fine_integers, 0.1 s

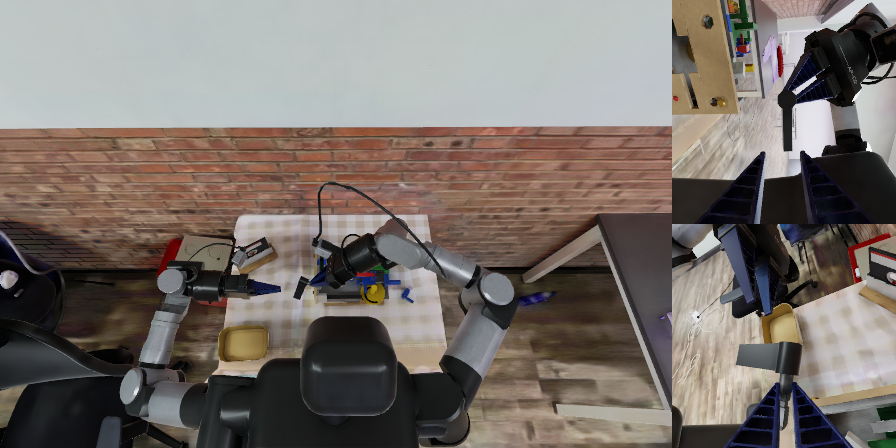R 318 61 328, -20 79 -58, 90 -9 -43, 12. L 300 164 327, 4 -99 -11, -4 -11 99, 30. Camera 25 -4 1296, 45 0 -89, -1 -100 0
31838,6067,32799,-17922,-13078,-4297,1216,30008,16370,32750,16847,-82,645,3019

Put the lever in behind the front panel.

31344,6650,32519,-17924,-13180,-4200,0,29986,16343,32767,16826,-91,638,2926
